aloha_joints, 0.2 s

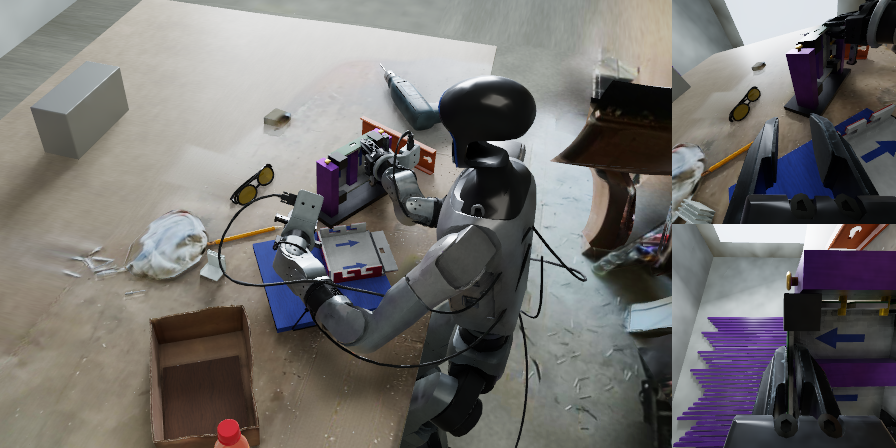R joints -12 -9 18 -14 71 -64 -34, 310 -276 147, 73 -69 -2, -2 1 -100, 5. L joints -48 42 -40 8 -33 2 -41, 340 -21 138, 28 -94 -22, -94 -22 -26, 24. Camera -112 938 1047, 28 -70 -66, -93 -38 0
[-0.832, 0.734, -0.690, 0.133, -0.584, 0.038, -0.722, 0.30, -0.208, -0.151, 0.309, -0.245, 1.232, -1.111, -0.599, 0.06]

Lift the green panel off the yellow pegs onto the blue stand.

[-0.832, 0.734, -0.690, 0.133, -0.584, 0.038, -0.722, 0.29, -0.228, -0.154, 0.301, -0.230, 1.244, -1.113, -0.583, 0.00]
